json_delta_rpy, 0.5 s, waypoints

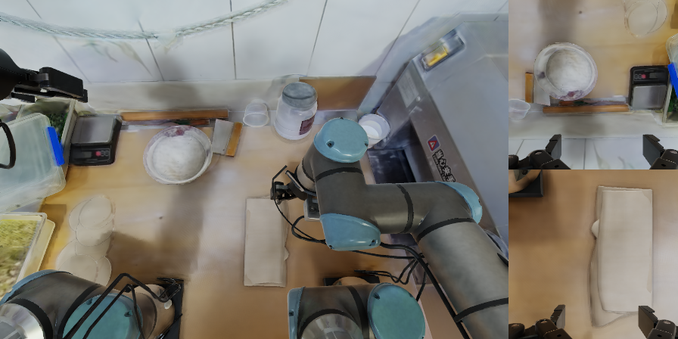R 263 -122 150, 1 8 -100, 5 100 8, 80. L 380 333 431, 47 -1 -88, 2 100 -1, 88. Camera 66 1 766, 43 -3 -90, -3 -100 1

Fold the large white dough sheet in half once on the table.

{"right": {"position": {"x": 22.5, "y": -9.5, "z": 34.3}, "rotation": {"roll": 0.2, "pitch": -0.1, "yaw": 0.0}, "grip": 1.00}}
